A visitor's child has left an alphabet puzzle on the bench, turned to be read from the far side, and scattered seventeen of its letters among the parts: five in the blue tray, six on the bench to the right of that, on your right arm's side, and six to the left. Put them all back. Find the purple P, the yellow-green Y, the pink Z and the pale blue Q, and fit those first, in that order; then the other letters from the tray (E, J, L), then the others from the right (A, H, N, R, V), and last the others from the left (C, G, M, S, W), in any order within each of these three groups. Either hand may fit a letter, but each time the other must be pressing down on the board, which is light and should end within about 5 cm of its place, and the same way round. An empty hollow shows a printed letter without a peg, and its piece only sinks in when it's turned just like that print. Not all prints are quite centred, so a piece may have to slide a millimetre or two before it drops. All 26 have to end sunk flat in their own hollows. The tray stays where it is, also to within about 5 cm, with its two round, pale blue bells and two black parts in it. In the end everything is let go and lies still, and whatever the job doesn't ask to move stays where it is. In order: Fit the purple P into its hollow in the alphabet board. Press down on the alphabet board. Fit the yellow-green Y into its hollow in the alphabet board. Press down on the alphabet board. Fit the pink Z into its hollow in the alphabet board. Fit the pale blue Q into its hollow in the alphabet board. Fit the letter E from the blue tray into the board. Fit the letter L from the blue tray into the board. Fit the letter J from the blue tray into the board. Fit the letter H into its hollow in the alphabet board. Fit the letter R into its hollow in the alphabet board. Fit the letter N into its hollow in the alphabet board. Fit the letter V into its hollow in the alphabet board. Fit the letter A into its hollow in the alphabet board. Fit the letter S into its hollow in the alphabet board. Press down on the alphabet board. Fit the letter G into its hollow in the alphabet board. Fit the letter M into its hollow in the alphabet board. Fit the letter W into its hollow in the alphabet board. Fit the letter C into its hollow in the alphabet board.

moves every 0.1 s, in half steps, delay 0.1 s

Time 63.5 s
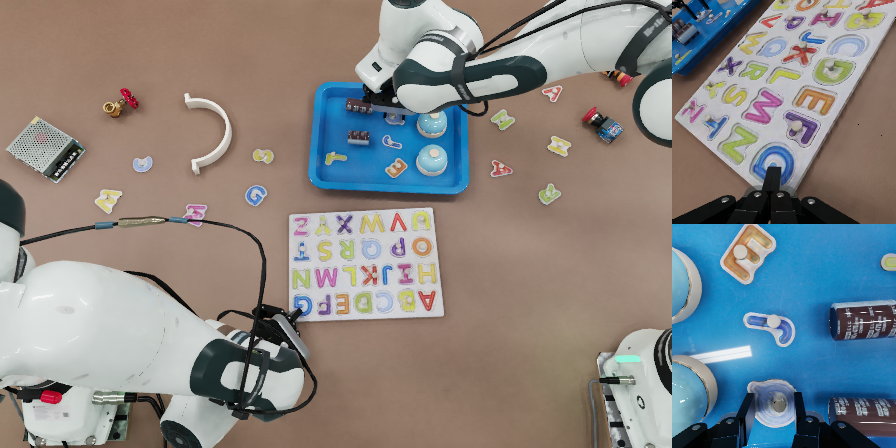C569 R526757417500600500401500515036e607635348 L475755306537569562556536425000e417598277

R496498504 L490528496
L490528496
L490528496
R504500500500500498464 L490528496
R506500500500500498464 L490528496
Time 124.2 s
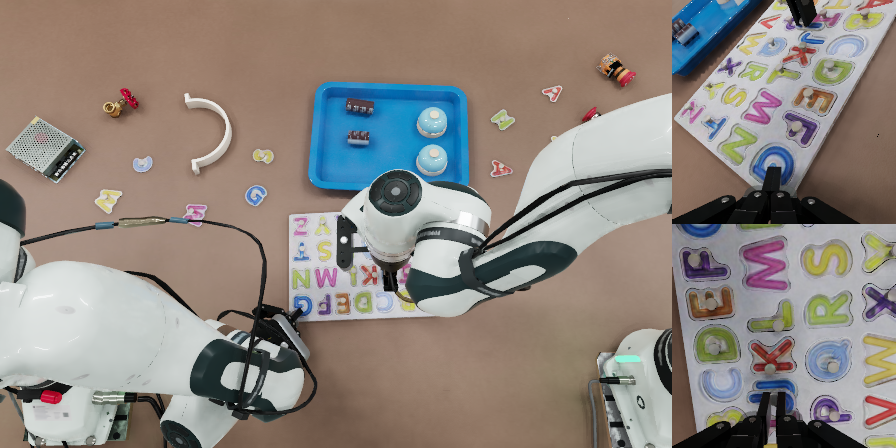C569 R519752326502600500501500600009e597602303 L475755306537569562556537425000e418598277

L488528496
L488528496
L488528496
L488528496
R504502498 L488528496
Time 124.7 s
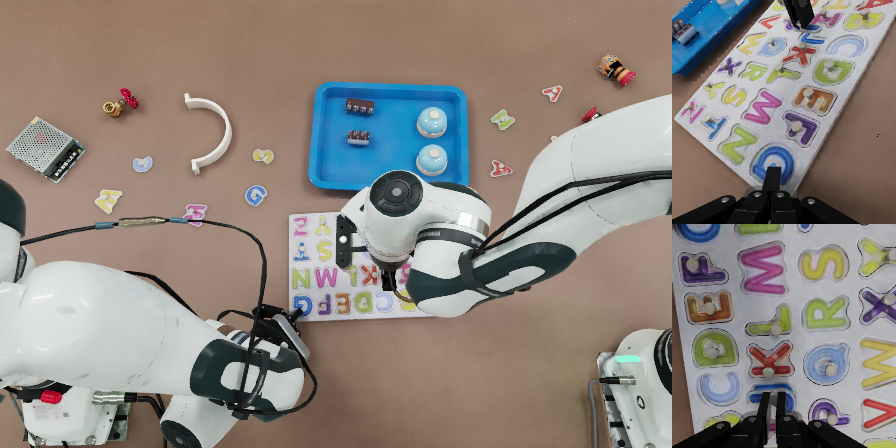C569 R518752326501600501501499600009e596602302 L475755306537569562556537425000e418598277

R504500498 L488528496
R504500498 L488528496
L488528496
L488528496
L488528496
L488528496
R502502500498498500492 L488528496
R504506500500494500492 L488528496
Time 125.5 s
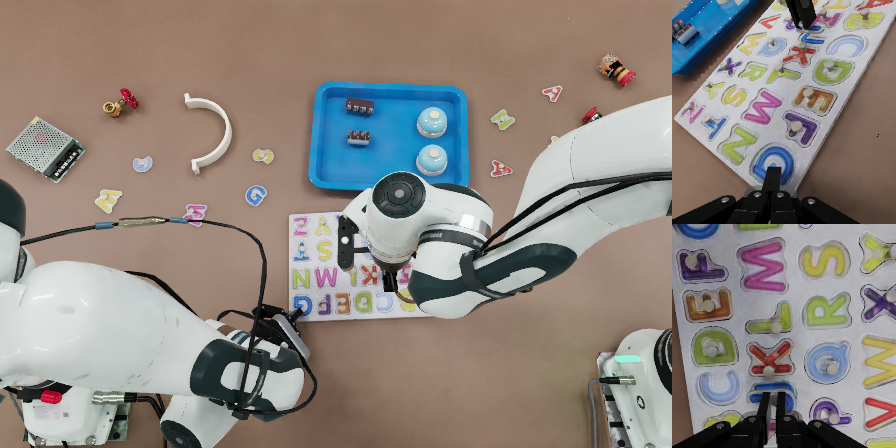C569 R519752326501600500502500600009e596602302 L475755306537569562556537425000e418598277

R504512500 L488528496
R504514500500494500492 L488528496
R504518502 L488528496
R502520502 L488528496
R500520504 L488528496
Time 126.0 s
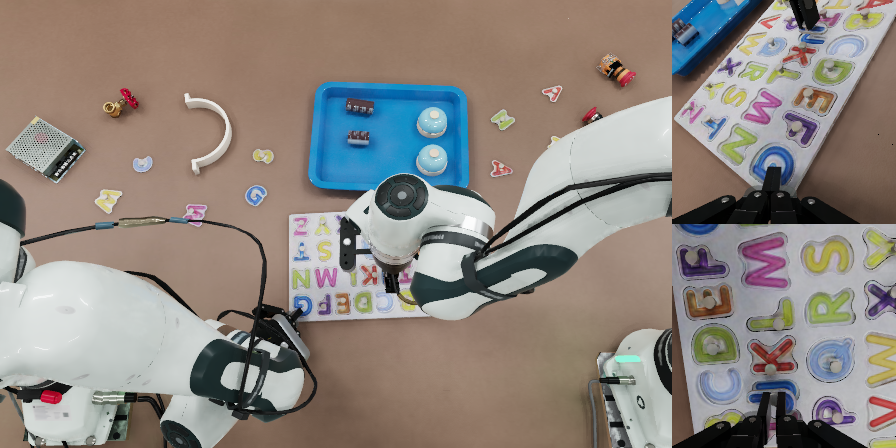C569 R520754325500600500502500600009e596602303 L475755306537569562556536425000e418598277

R496520504500494500492 L488528496
R494518506500494500492 L488528496
R494516506500494500492 L488528496
R492514506500494500492 L488528496
R492514506500494500492 L488528496
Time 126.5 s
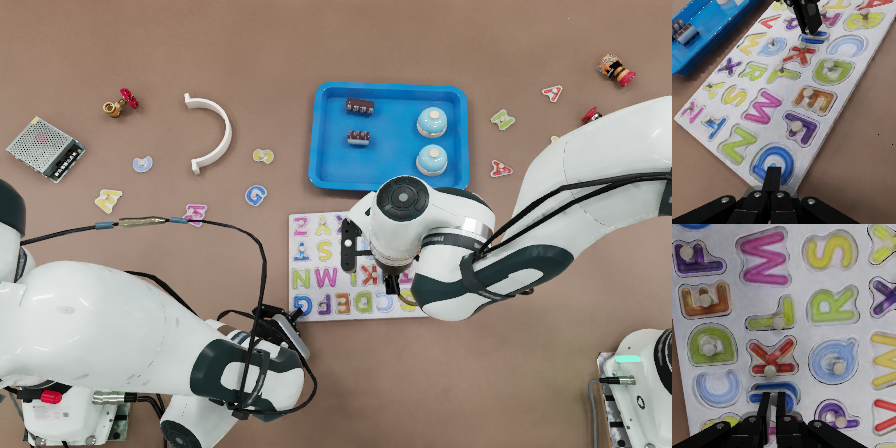C569 R520755325500600500502500600009e595603303 L475755306537569562556537425000e418598277

R490512508500494500492 L488528496
R488512508500494500492 L488528496
R488510508500494500492 L488528496
R486510508502494500492 L488528496
R486510510502494500492 L488528496
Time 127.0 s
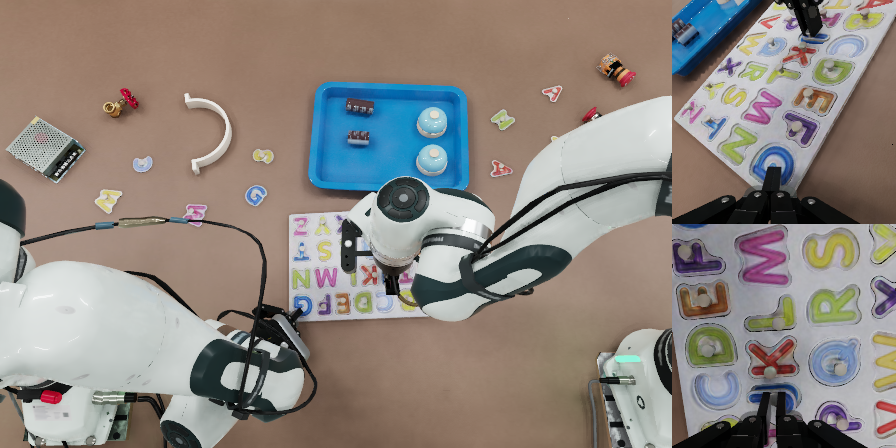C569 R520756325500600500502500600009e595603303 L475755306537569562556537425000e418598277

R486510510502494498492 L488528496
R488512510500494498492 L488528496
R488514508500494498492 L488528496
R490514508500494498492 L488528496
R490514508500494498492 L488528496
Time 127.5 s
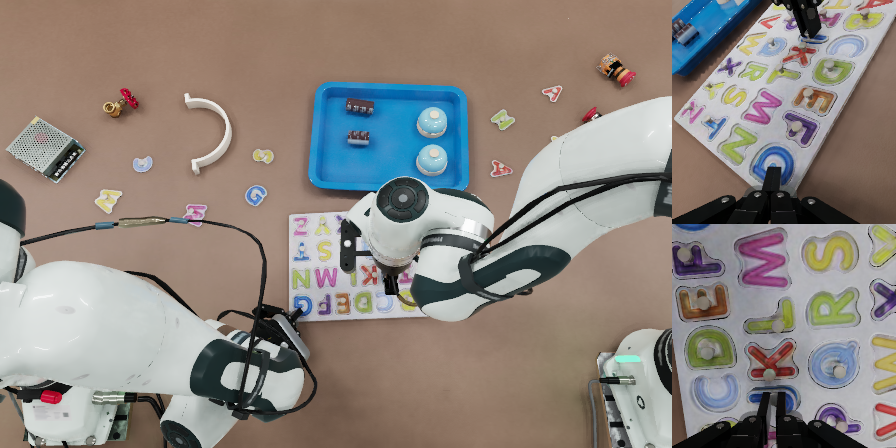C569 R519756326499600500502500600009e594604303 L475755306537569562556537425000e418598277

R490514508500494498492 L488528496
R490514508500494498492 L488528496
R490514508500494498492 L488528496
R492514508500494498492 L488528496
R496514506500494498492 L488528496
R498512504 L488528496
R500512504 L488528496
R502512504 L488528496
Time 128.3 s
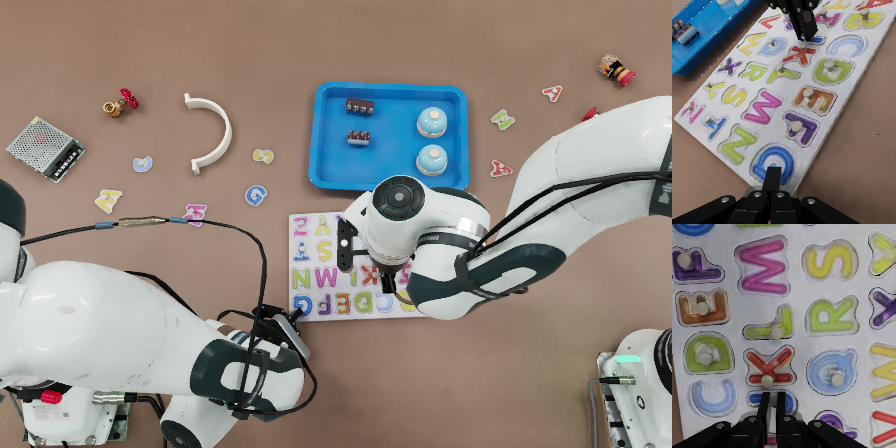C569 R518756326499600500500500600009e594604304 L475755306537569562556537425000e418598277

R502512502 L488528496
R502512502 L488528496
R502512502 L488528496
R502512502 L488528496
R504512502 L488528496
R504512502 L488528496
R504512502 L488528496
R502496500 L488528496
R500478500 L488528496
R506478500 L488528496
R512478500500496498492 L488528496
R516482498 L488528496
R518486496 L488528496
R518488496 L488528496
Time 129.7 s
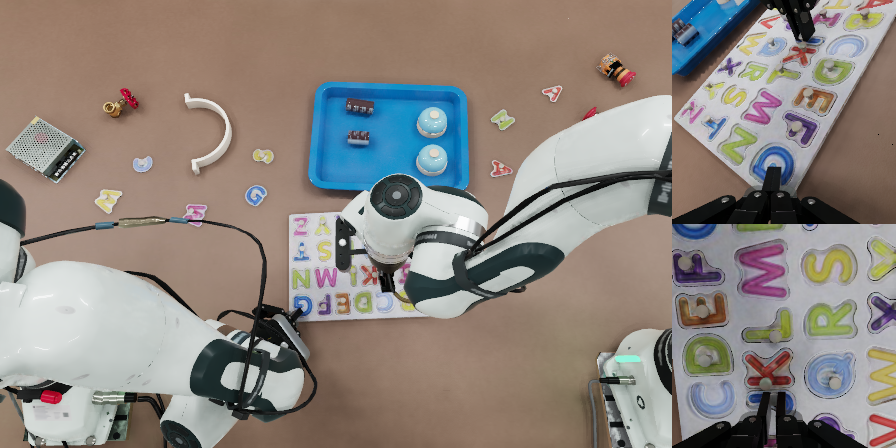C569 R517756327500600500499500600009e594604304 L475755306537569562556537425000e418598277

R518490496 L488528496
R518488496 L488528496
R518488496 L488528496
R518488496 L488528496
R518488496 L488528496
R518488496 L488528496
R518488496 L488528496
R516488498 L488528496
R512488500 L488528496
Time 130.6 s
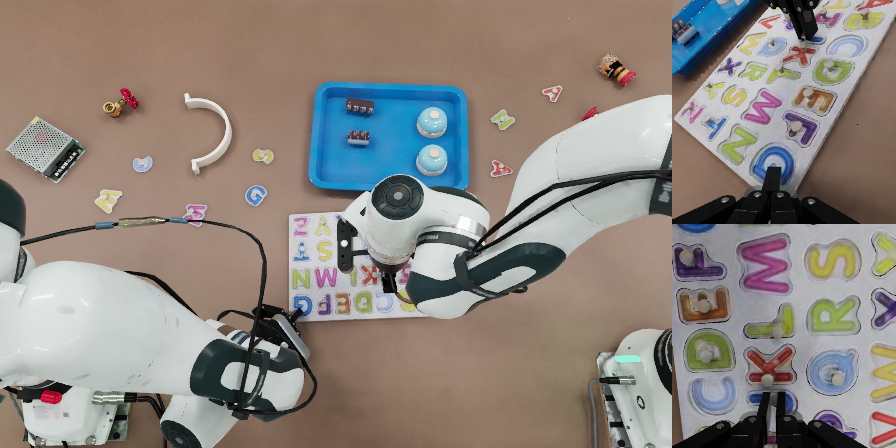C569 R519756326500600499498501600009e594604304 L475755306537569562556537425000e418598277

R504488502 L488528496
R498490502 L488528496
R494492502 L488528496
R494498500 L488528496
R496502500 L488528496
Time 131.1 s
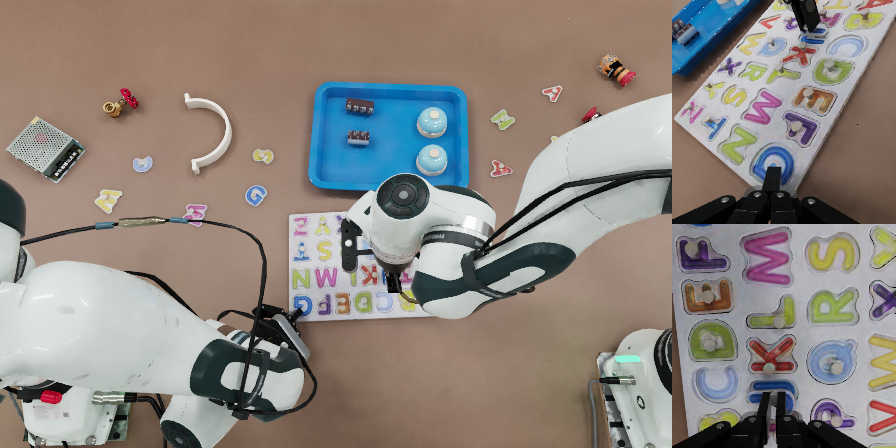C569 R520754326500600500498500600009e596603303 L475755306537569562556537425000e418598277

R496504500 L488528496
R496504500 L488528496
R496504500 L488528496
R496504500 L488528496
R496504500 L488528496
R496504500 L488528496
R496504500 L488528496
R496504500 L488528496
R496506502 L488528496
R496508502500498500492 L488528496
R496510502 L488528496
R494512504 L488528496
R492514504 L488528496
R490514506 L488528496
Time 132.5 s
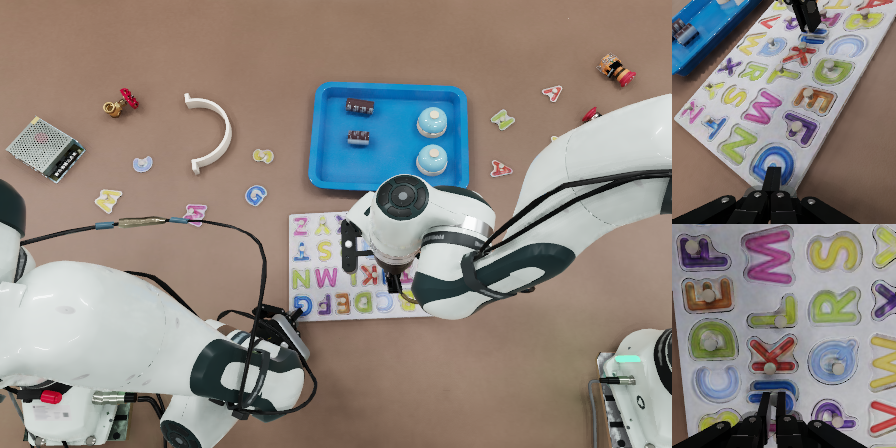C569 R520755326501600500497500600009e595603303 L475755306537569562556537425000e418598277

R490512506 L488528496
R490512506 L488528496
R490510506 L488528496
R488508506 L488528496
R488508506 L488528496
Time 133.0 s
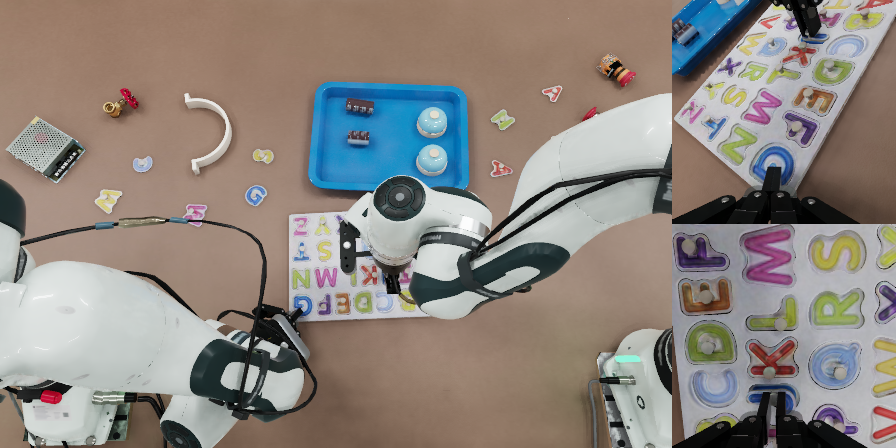C569 R520756326501600500497500600009e594604304 L475755306537569562556537425000e418598277

R488508506 L488528496
R490508506 L488528496
R490508506 L488528496
R492510506 L488528496
R494512506 L488528496
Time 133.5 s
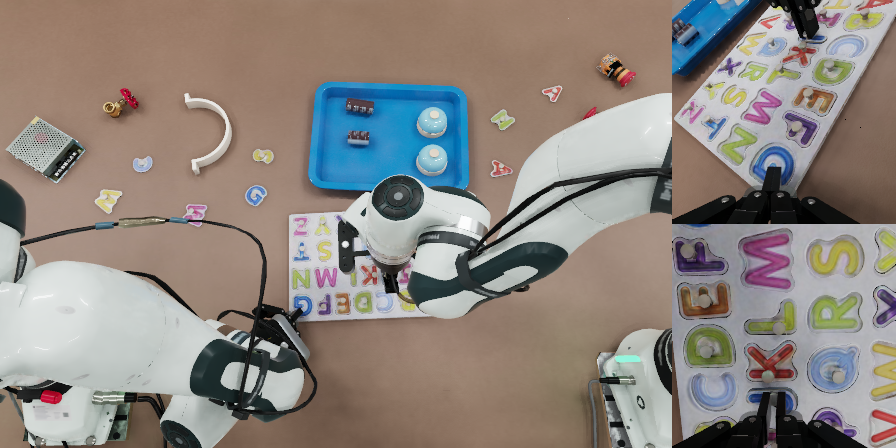C569 R519756326501600500497500600009e594604304 L475755306537569562556537425000e418598277

R494512504 L488528496
R496512504 L488528496
R496510502 L488528496
R496508502 L488528496
R496508502 L488528496
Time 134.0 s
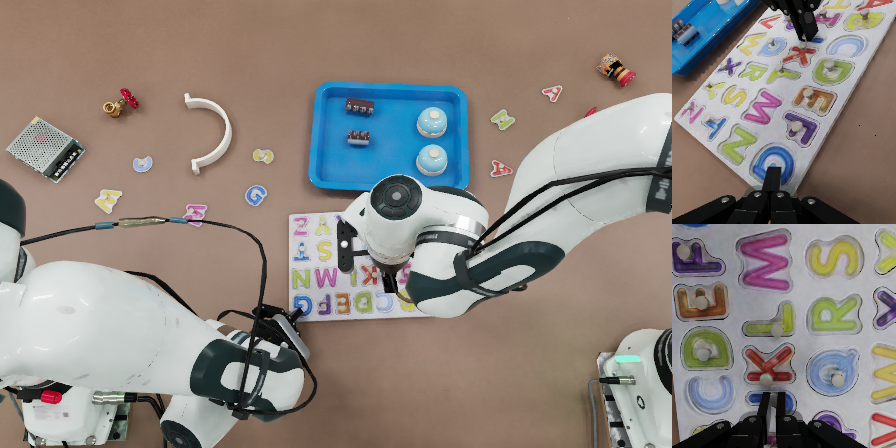C569 R518757327501600500497500600009e593605305 L475755306537569562556537425000e418598277

R496508502 L488528496
R496506502 L488528496
R498506502 L488528496
R498506502 L488528496
R498506502 L488528496
R498506502 L488528496
R498506502 L488528496
R498506502 L488528496
R498500500 L488528496
R500494500 L488528496
R500492500500500502517 L488528496
R500492500500500502517 L488528496
R500480500500500502517 L488528496
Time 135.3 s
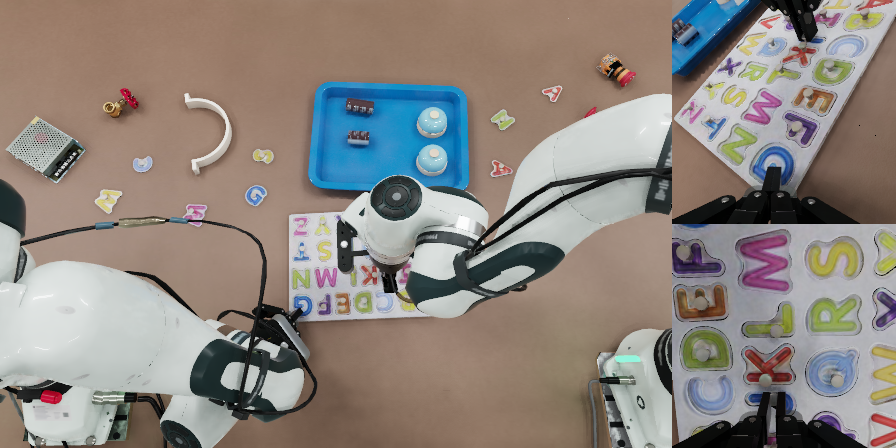C569 R518757327501600500497500600018e593605305 L475755306537569562556537425000e418598277

R502468498500500500507 L488528496
R502448498 L488528496
R504428498 L488528496
R516410500 L488528496
R528398502 L488528496
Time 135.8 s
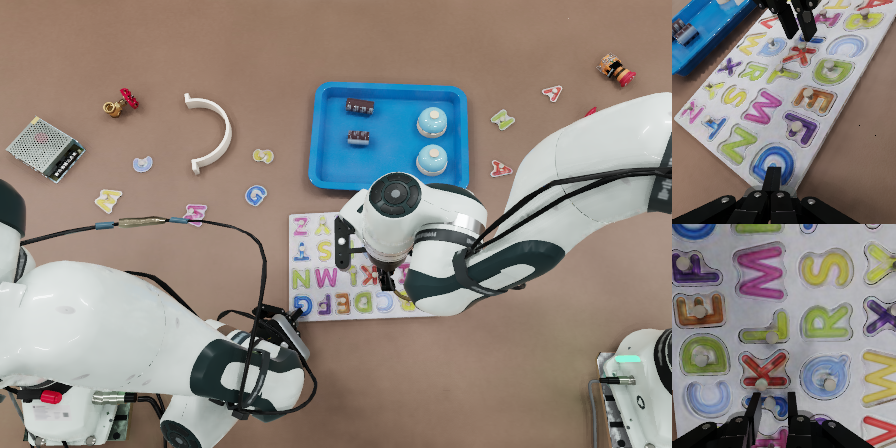C569 R517754328500600501497499600025e595603304 L475755306537569562556537425000e418598277

R550402513 L488528496
R572414523 L488528496
R595434530494500498511 L488528496
R607450532494500498511 L488528496
R603460538494500500511 L488528496
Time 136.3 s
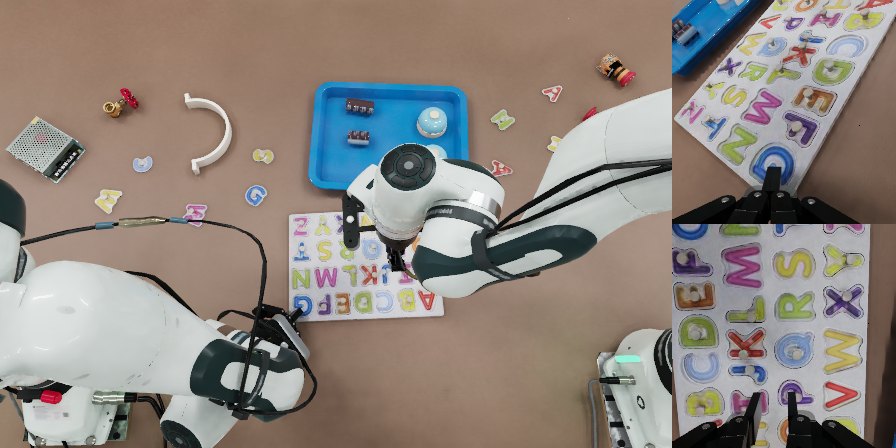C569 R524743336500600502496498600036e603598301 L475755306537569562556537425000e418598277

R593466544 L488528496
R583470551 L488528496
R575472555 L488528496
R571474557 L488528496
R571474555 L488528496
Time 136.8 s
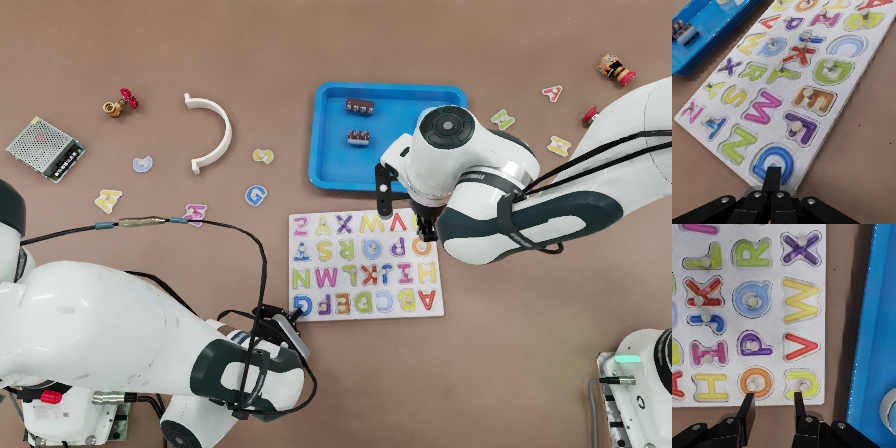C569 R537742349501600502496498600036e609596303 L475755306537569562556537425000e418598277

R571476553 L488528496
R573474551 L488528496
R575474549 L488528496
R575474547 L488528496
R577474543 L488528496
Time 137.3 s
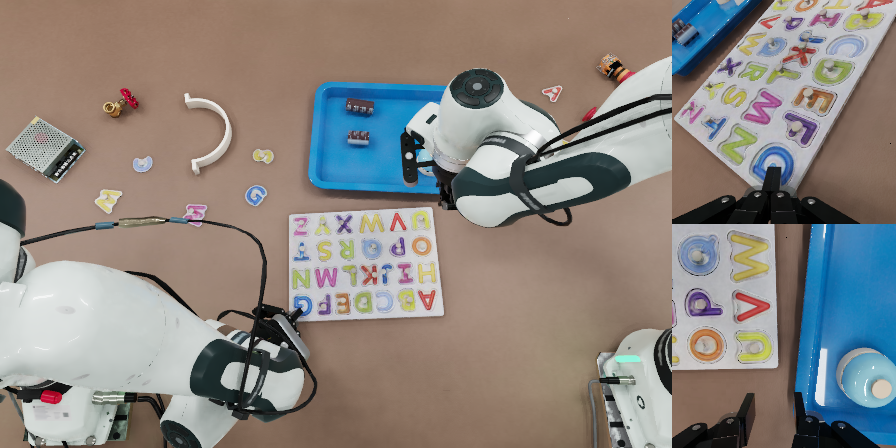C569 R550742365502600501496499600036e612596306 L475755306537569562556537425000e418598277

R577474541 L488528496
R579474537 L488528496
R579474535 L488528496
R581474533 L488528496
R581474531 L488528496
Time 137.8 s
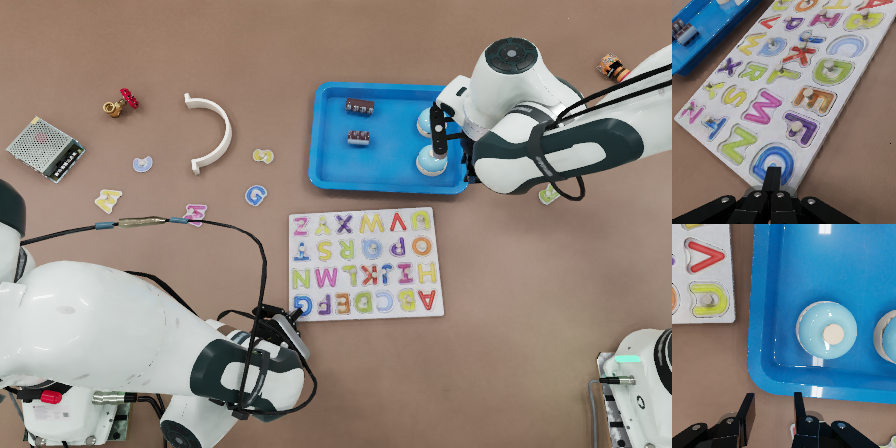C569 R564742377503600501496499600036e616596309 L475755306537569562556537425000e418598277

R582474527496500506500 L488528496
R582474525496500506500 L488528496
R582474521496500506500 L488528496
R582474519498500506500 L488528496
R582474517498500506500 L488528496
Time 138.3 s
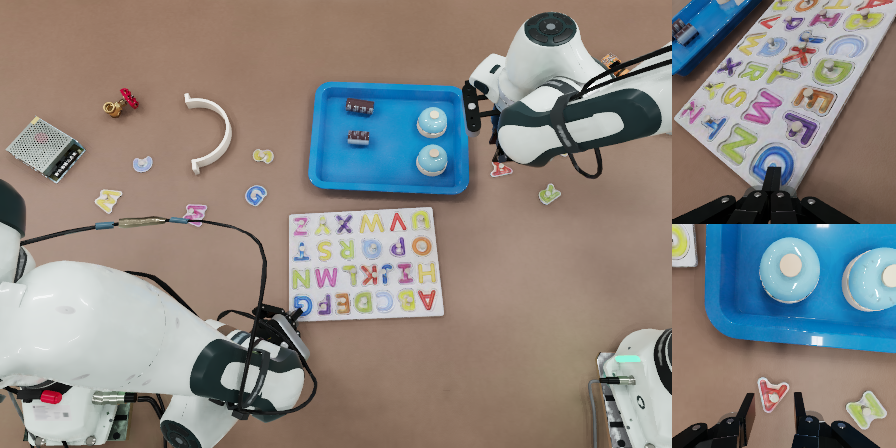C569 R579742387503600501495499600036e619596311 L475755306537569562556537425000e418598277

R584474515498502506500 L488528496
R584476513498502508500 L488528496
R584476509496502508500 L488528496
R584480507496500508500 L488528496
R584482505498500508500 L488528496
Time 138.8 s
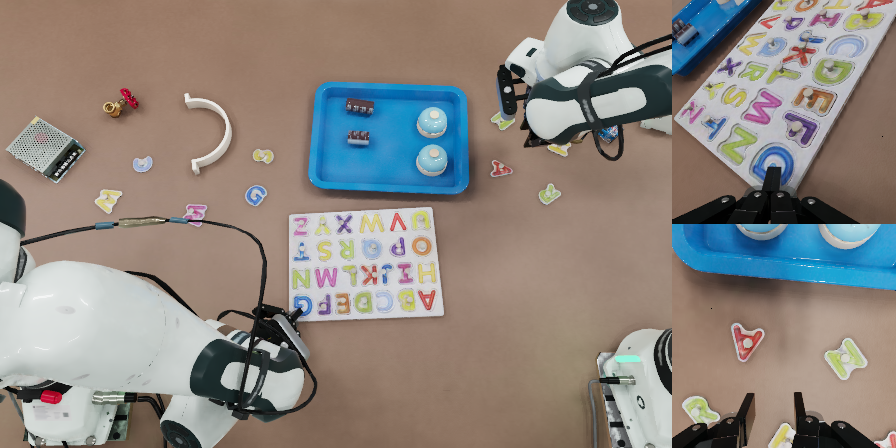C569 R597742395504600501495500600036e623595313 L475755306537569562556537425000e418598277

R582490501498500508500 L488528496
R580498499498502508500 L488528496
R552496491498502508500 L488528496
R540508489498502508500 L488528496
R530518489498500508500 L488528496
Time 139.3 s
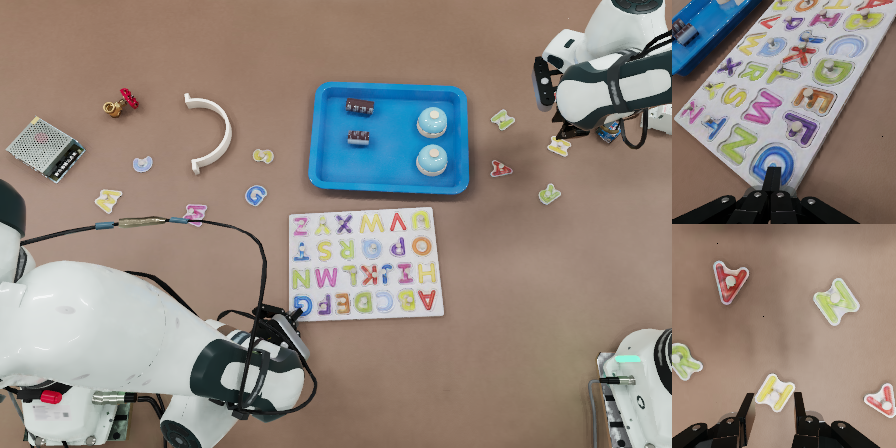C569 R611743397504600500495500600036e626596315 L475755306537569562556537425000e418598277

R528526490498500508500 L488528496
R520522490498502508500 L488528496
R512524488498502508500 L488528496
R504520488498502508500 L488528496
R500518488498502508500 L488528496
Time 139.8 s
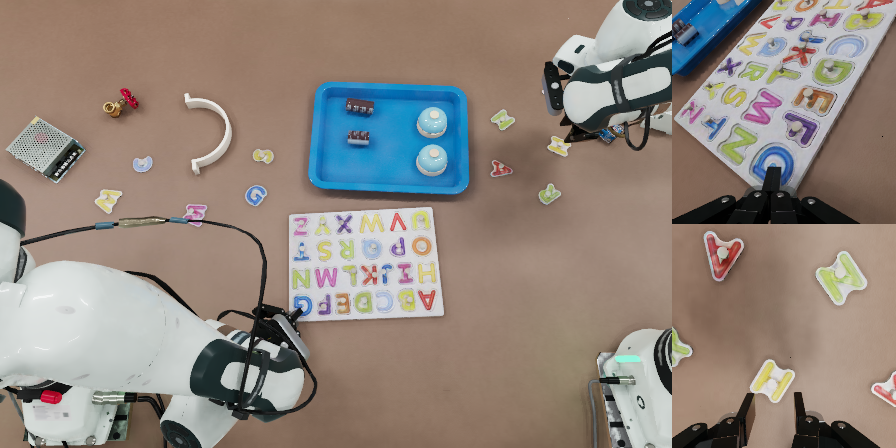C569 R615748398504600500494500600036e626597318 L475755306537569562556537425000e418598277

R498516488498502508500 L488528496
R498512488500502508500 L488528496
R496510490500502508500 L488528496
R494510490500502508500 L488528496
R492510488498502506500 L488528496
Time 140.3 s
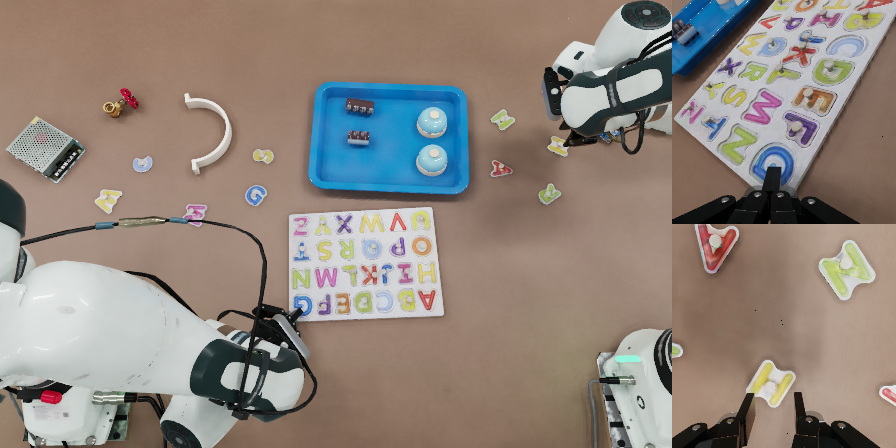C569 R617753398503600501494500600036e625599321 L475755306537569562556537425000e418598277

R492508488498502506500 L488528496
R490502488498502508500 L488528496
R490498490498502508500 L488528496
R490494490498502508500 L488528496
R490492492500502508500 L488528496
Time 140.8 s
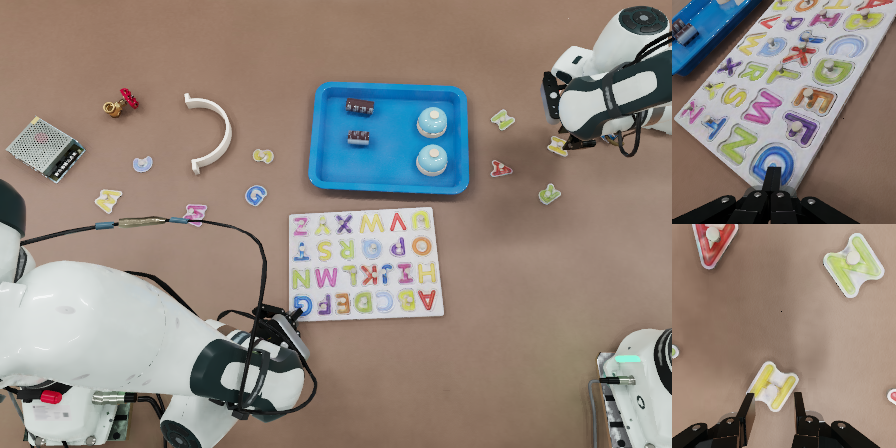C569 R617754397503600500494500600036e625600322 L475755306537569562556537425000e418598277

R490490492500502508500 L488528496
R490490492498502508500 L488528496
R492492490498502506500 L488528496
R496490490 L488528496
R496490492 L488528496
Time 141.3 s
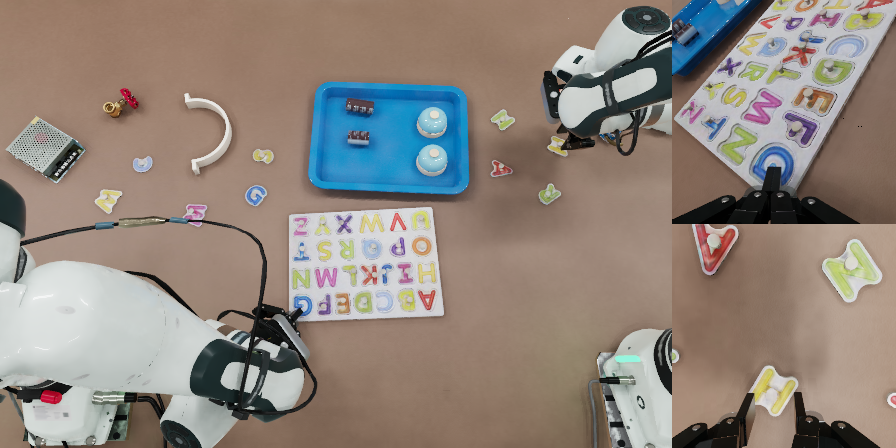C569 R616754397501600500495500600036e625600322 L475755306537569562556537425000e418598277

R498490492 L488528496
R498490492 L488528496
R500492492 L488528496
R500494490 L488528496
R502496492 L488528496
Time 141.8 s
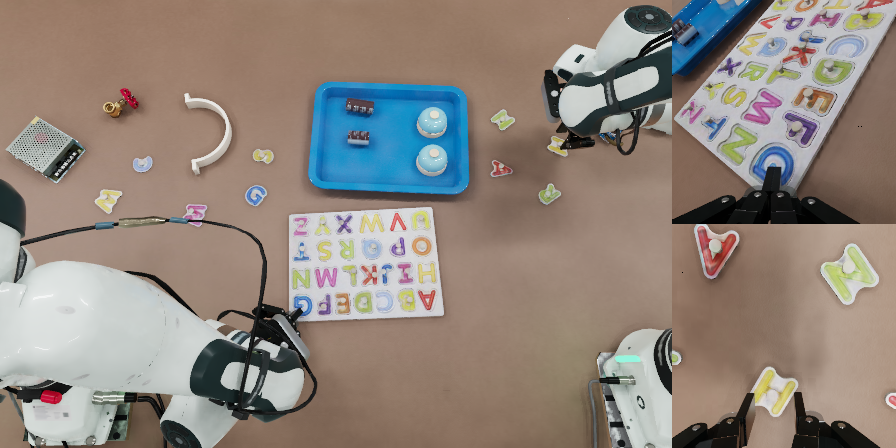C569 R615753397500600500495500600036e626599322 L475755306537569562556537425000e418598277

R500498496 L488528496
R500500498 L488528496
L488528496
L488528496
L488528496
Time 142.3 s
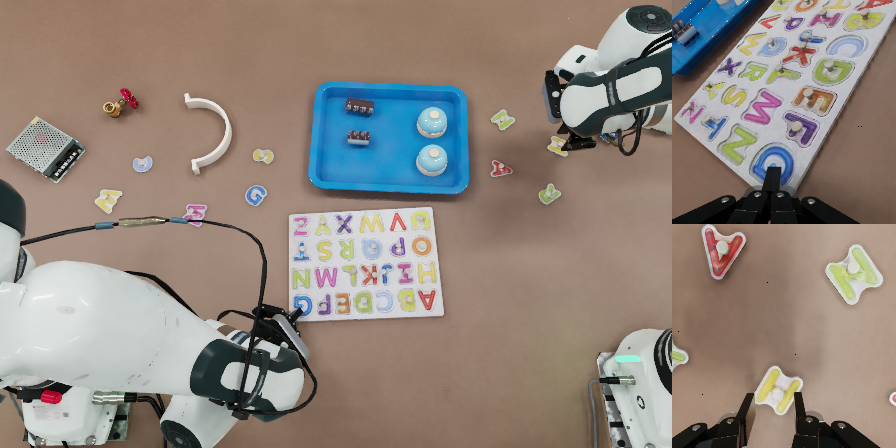C569 R615753396500600499495501600036e626599321 L475755306537569562556537425000e418598277

L488528496
L488528496
L488528496
L488528496
L488528496
R502514502 L488528496
R502524502 L488528496
R502530502 L488528496
R502534504 L488528496
R500530506 L488528496
R500524510 L488528496
R498518514 L488528496
R498514514 L488528496
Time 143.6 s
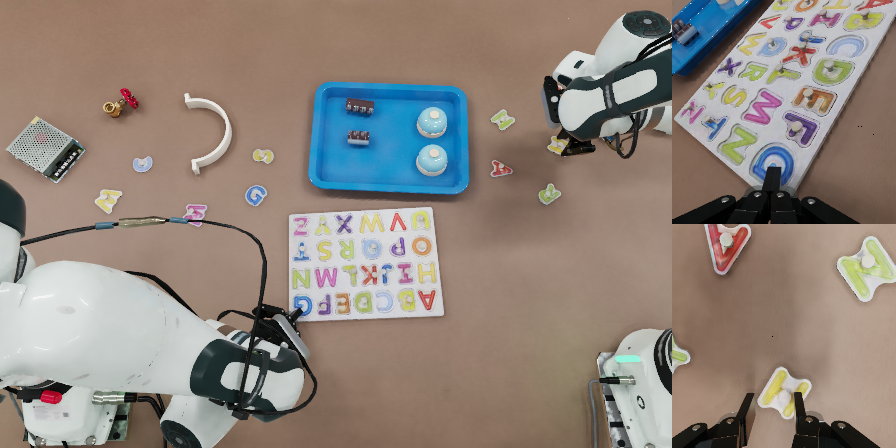C569 R616756394501600498495502600036e625600322 L475755306537569562556537425000e418598277

R498514516 L488528496
R498514516 L488528496
R498514512 L488528496
R500512510 L488528496
R500506508 L488528496
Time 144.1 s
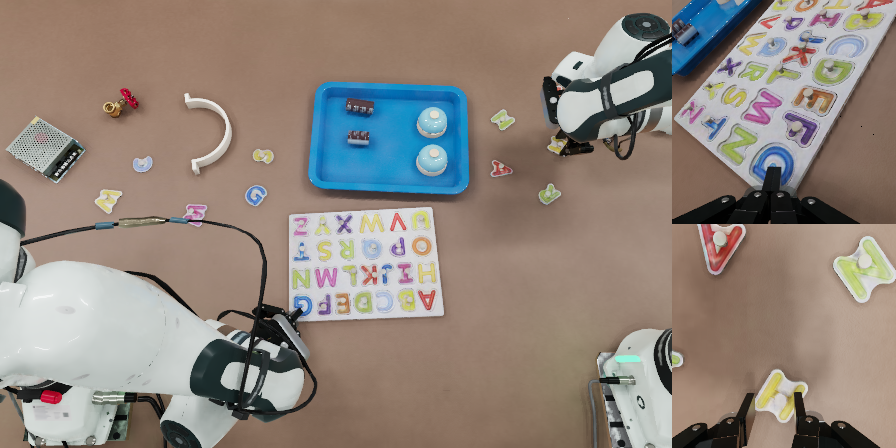C569 R616757396500600499495501600036e625601323 L475755306537569562556537425000e418598277

R500502506 L488528496
R500498504 L488528496
L488528496
R500496498500500500464 L488528496
R500498496500500500464 L488528496
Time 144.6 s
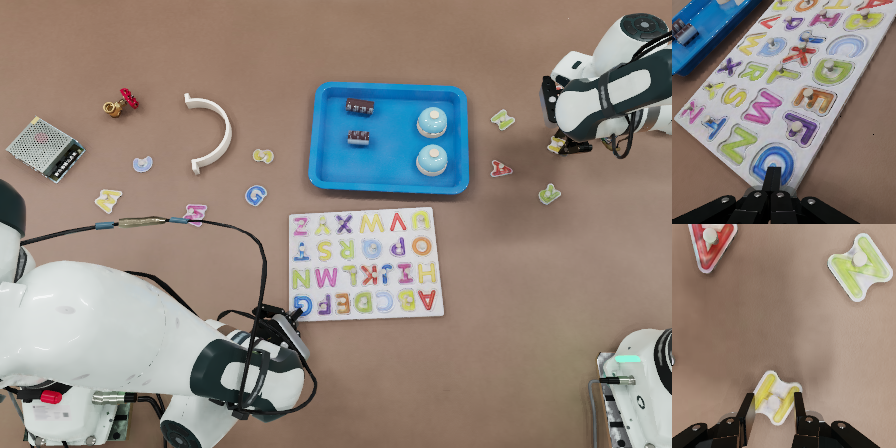C569 R616758397500600500495500600036e625602325 L475755306537569562556537425000e418598277

R500498496500500500465 L488528496
R500498496500500500481 L488528496
R498474496500504500492 L488528496
R496448496500506500492 L488528496
R486422492500514500492 L488528496
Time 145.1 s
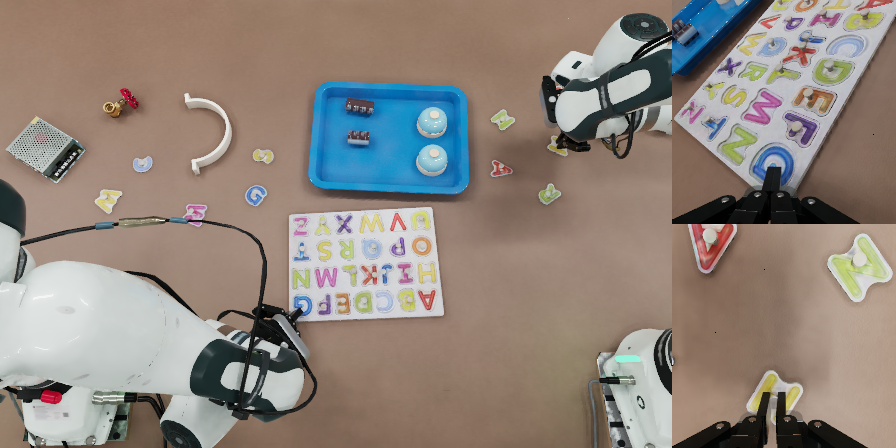C569 R616757397500600500495500600009e625600323 L475755306537569562556537425000e418598277

R476402484500522500492 L488528496
R458402473498526498492 L488528496
R441410461498528498492 L488528496
R431432449498528496492 L488528496
R429452443498528494492 L488528496
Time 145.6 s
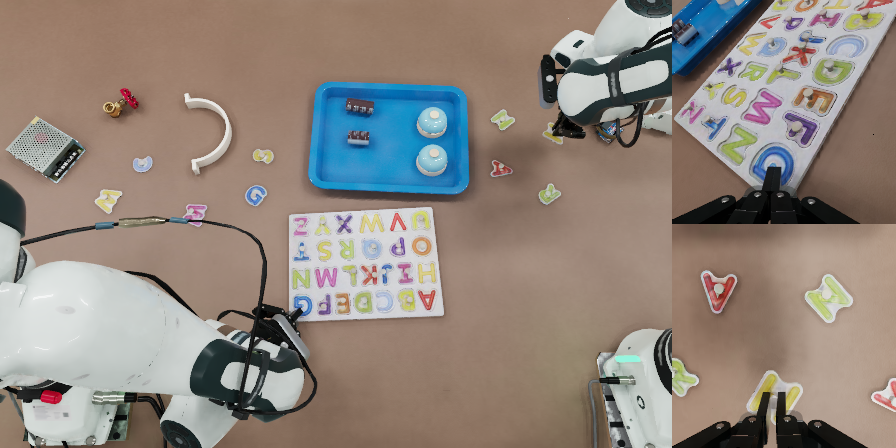C569 R606743396497600500509500600009e626596315 L475755306537569562556537425000e418598277

R429470439498526494492 L488528496
R429480439500526494492 L488528496
R431484437500526492492 L488528496
R431486437500528492492 L488528496
R433486435500528494492 L488528496
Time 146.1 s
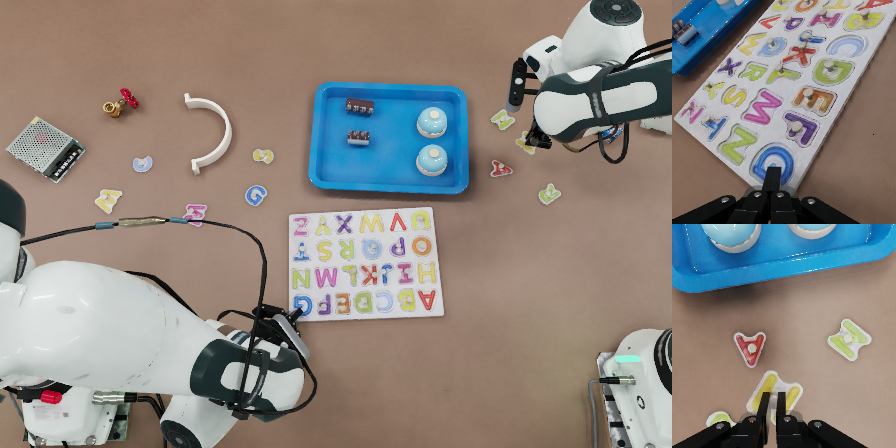C569 R590741388498600500524501597009e624594309 L475755306537569562556537425000e418598277

R435486433500528494492 L488528496
R437486431500528494492 L488528496
R439486431502528494492 L488528496
R441484429502526494492 L488528496
R443484427502526494492 L488528496
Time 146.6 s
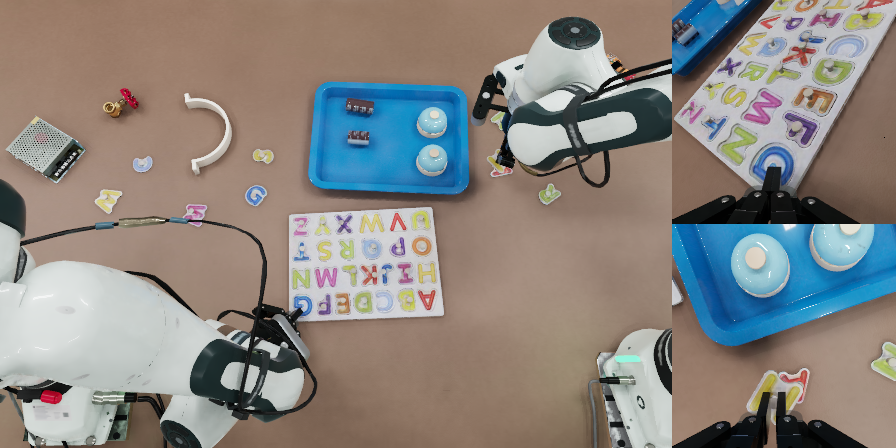C569 R574741377498600499540502592009e621593306 L475755306537569562556537425000e418598277

R445486427502526494492 L488528496
R447486425504528494492 L488528496
R449486423504528494492 L488528496
R451486421504528494492 L488528496
R455486421504526494492 L488528496
